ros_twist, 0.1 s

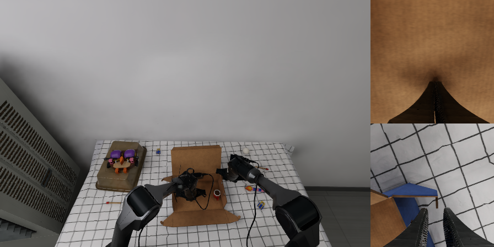R 339 -173 103, 20 -5 -98, -27 -96 -1, 15. L 269 17 15, 2 -9 -100, 6 -99 9, 0. Camera -67 48 936, 69 1 -73, 1 -100 0

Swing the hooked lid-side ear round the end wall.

right_twist: {linear: {x: 0.001, y: 0.002, z: 0.005}, angular: {x: 0.00, y: 0.00, z: 0.00}}
right_gripper: {position: 0.016}
left_twist: {linear: {x: 0.000, y: 0.000, z: 0.000}, angular: {x: 0.00, y: 0.00, z: 0.00}}
left_gripper: {position: 0.000}
